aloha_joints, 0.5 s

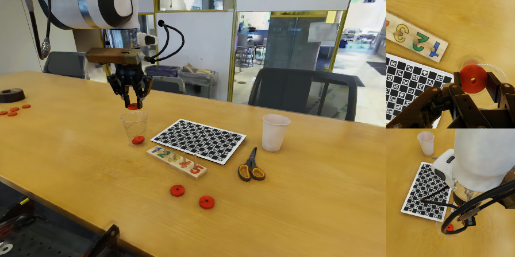R joints 1 9 6 -131 -2 143 -2, 534 63 169, 3 1 -100, -18 98 0, 37. Camera -3 -359 407, 83 34 -44, 38 -92 0
[0.016, 0.156, 0.097, -2.294, -0.041, 2.500, -0.042, 0.42]

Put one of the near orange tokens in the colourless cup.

[0.077, 0.423, 0.087, -2.104, -0.082, 2.537, 0.056, 0.00]
